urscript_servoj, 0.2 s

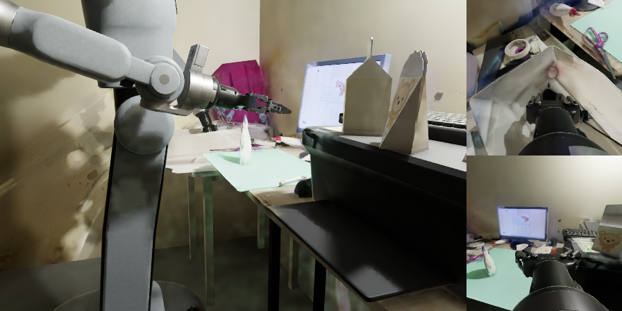R joints -131 74 35 135 9 6 -2, 305 -216 272, 96 16 -24, 17 -99 2, 102. L joints 61 -4 29 -83 -56 7 24, 343 498 35, 34 -26 -90, -60 -80 0, 47. Camera -35 -968 343, 28 93 -22, 96 -29 -1
servoj([-2.2941, 1.2904, 0.6116, 2.3478, 0.1644, 0.1064, -0.0410]) # right
rq_move(0) # right
servoj([1.0563, -0.0697, 0.4986, -1.4518, -0.9798, 0.1220, 0.4227]) # left
rq_move(138) # left

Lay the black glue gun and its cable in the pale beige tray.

servoj([1.0589, -0.0688, 0.4996, -1.4533, -0.9786, 0.1230, 0.4198]) # left
rq_move(180) # left
